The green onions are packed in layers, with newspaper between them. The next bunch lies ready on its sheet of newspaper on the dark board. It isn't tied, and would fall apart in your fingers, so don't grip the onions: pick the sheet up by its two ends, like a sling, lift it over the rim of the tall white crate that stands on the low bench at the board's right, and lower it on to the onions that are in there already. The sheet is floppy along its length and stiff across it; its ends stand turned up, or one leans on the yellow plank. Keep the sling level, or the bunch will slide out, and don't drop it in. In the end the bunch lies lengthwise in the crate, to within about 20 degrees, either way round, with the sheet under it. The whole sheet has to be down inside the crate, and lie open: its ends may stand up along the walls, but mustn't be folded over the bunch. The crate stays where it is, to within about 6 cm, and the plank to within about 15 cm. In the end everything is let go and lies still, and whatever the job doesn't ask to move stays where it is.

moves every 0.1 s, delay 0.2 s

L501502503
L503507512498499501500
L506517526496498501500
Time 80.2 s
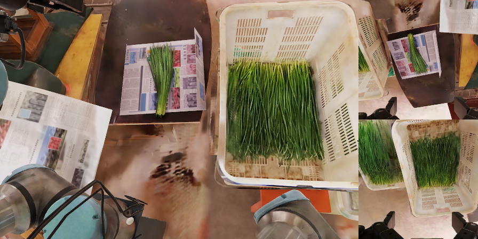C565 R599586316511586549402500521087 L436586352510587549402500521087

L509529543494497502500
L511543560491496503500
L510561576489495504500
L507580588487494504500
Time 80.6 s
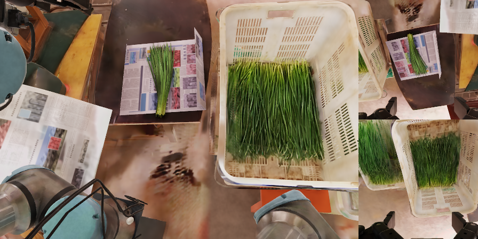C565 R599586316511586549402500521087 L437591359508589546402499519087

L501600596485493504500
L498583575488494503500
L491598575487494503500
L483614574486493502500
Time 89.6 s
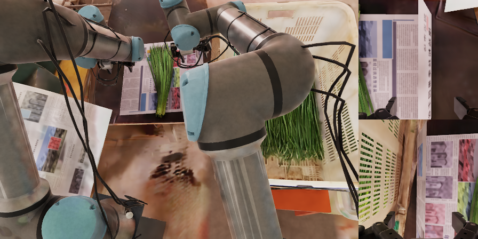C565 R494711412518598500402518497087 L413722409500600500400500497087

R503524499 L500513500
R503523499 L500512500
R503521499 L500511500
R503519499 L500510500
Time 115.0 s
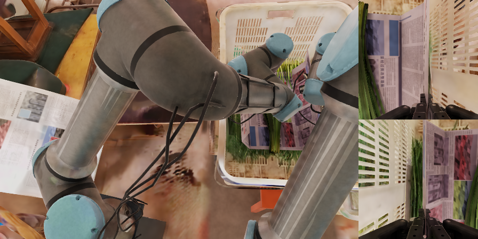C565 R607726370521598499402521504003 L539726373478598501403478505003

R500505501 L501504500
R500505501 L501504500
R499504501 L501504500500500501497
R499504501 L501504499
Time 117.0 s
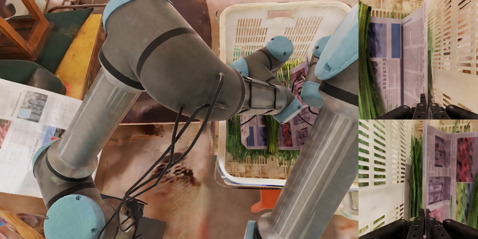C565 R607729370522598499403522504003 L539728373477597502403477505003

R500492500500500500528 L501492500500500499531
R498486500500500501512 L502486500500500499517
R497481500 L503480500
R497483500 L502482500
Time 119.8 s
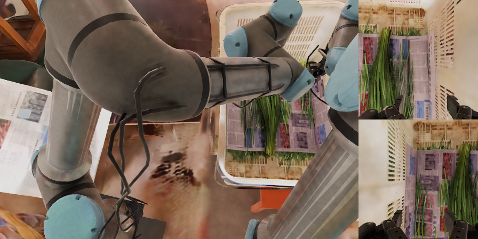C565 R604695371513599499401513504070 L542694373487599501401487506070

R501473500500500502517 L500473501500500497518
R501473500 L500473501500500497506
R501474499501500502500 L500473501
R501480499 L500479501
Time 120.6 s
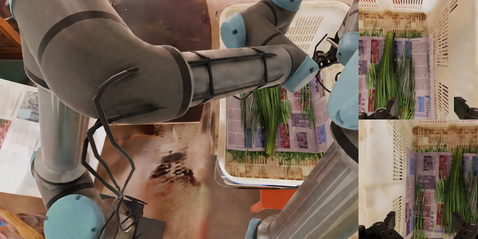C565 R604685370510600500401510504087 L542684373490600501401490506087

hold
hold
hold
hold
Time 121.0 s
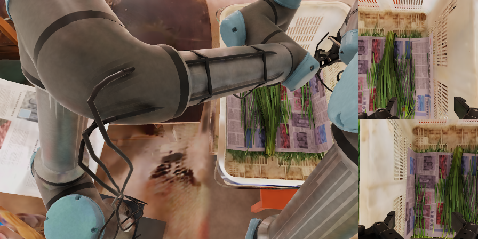C565 R605684370509600500401509504087 L542683373491600501401491506087

hold
hold
hold
hold
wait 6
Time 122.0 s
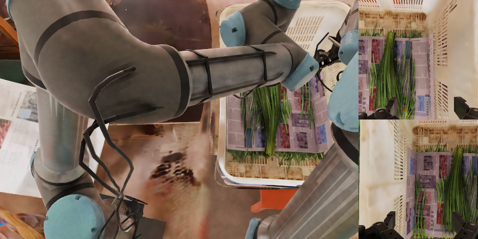C565 R605684371510600500401510504087 L542683373491600501401491506087

done
